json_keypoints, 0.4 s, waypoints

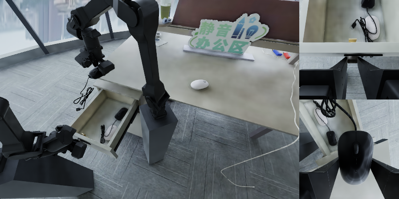R 285 -111 91, 11 8 -99, 89 44 13, 53. L 57 94 -132, 36 -33 -87, -67 -74 0, 16. Camera -266 -167 471, 58 -23 -78, -36 -93 0
{"right": {"points": [272.1, -120.3, 210.2, 252.7, -127.4, 86.4, 317.8, -94.8, 96.2]}, "left": {"points": [13.3, 132.8, -26.8, 44.6, 80.4, -131.6, 68.6, 107.0, -131.6]}}

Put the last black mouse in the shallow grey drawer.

{"right": {"points": [225.6, -80.0, 195.7, 217.3, -89.6, 72.8, 256.6, -46.7, 80.8]}, "left": {"points": [13.2, 132.8, -26.8, 49.9, 86.2, -131.6, 63.3, 101.1, -131.6]}}
